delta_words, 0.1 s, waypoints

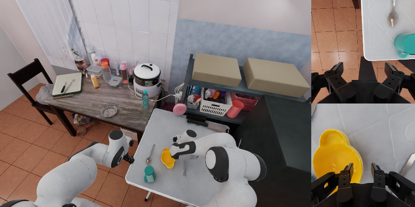R 191 1124 499, -20 98 -3, 97 20 17, 38. L -181 980 398, 0 100 0, 94 0 -35, 85. Camera 1188, 2 72 69, 100 -3 0

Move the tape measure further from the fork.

R right 20 up 49 near 11 tipaway 0 open 4 L up 1 near 1 tipaway 0
